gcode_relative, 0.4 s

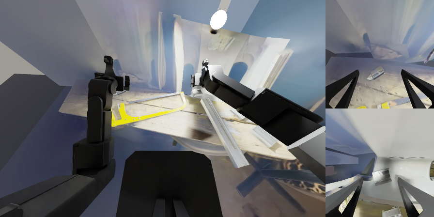R 639 -191 36, 43 -3 -90, -7 -100 0, 83. L 598 265 124, 83 9 -55, 0 -99 -16, 99. Base. Camera 217 24 484, 50 2 -87, 0 -100 -2

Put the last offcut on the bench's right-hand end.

T1 G91 G1 X-2.6 Y2.6 Z-36.5 A-0.2 B-0.1 C-1.0 S88.4
T2 G91 G1 X0.0 Y0.0 Z0.0 A0.0 B0.0 C0.0 S98.8
